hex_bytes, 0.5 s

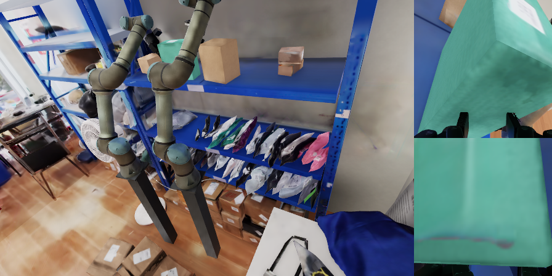R -147 332 1294, -45 89 -5, 45 27 85, 43. L -346 337 1397, 45 61 -65, -40 -51 -76, 44. Camera 470, -11 59 80, 98 19 0

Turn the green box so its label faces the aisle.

85E7E276C7177F37AA81A85F8357788A77EA8B3808
